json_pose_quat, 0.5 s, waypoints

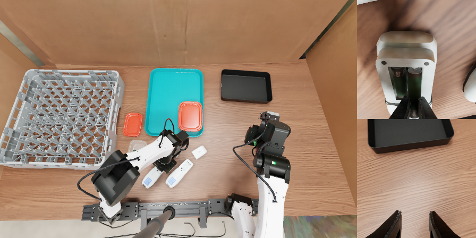R 286 -341 234, 68 -22 -70, -29 -96 2, 21. L 175 55 39, -26 25 -93, -68 -73 -1, 9. Camera 54 -33 945, 37 0 -93, -4 -100 -1
{"right": {"position": [0.286, -0.341, 0.234], "rotation": [0.065, 0.913, -0.132, 0.381], "gripper": 0.021}, "left": {"position": [0.175, 0.055, 0.039], "rotation": [0.072, -0.915, 0.357, 0.172], "gripper": 0.009}}

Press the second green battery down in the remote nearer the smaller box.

{"right": {"rotation": [0.065, 0.912, -0.133, 0.381], "gripper": 0.022}, "left": {"position": [0.176, 0.054, 0.039], "rotation": [0.072, -0.916, 0.357, 0.171], "gripper": 0.022}}
